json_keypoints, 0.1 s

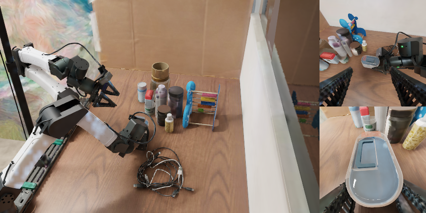R 324 211 20, 2 86 -51, 100 -6 -6, 56. L 226 228 195, 88 4 -47, 8 -100 5, 77. Camera 579 -765 914, -13 80 -59, 99 17 0
{"right": {"points": [322.1, 107.8, 81.9, 286.1, 212.9, 22.7, 362.2, 208.5, 17.8]}, "left": {"points": [120.6, 222.5, 251.5, 230.2, 179.4, 197.5, 222.4, 276.3, 192.2]}}

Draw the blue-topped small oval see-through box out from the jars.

{"right": {"points": [319.0, 77.2, 110.5, 289.6, 186.0, 55.9, 361.2, 181.1, 54.9]}, "left": {"points": [125.3, 216.2, 276.2, 236.6, 184.0, 218.6, 215.8, 277.4, 207.0]}}
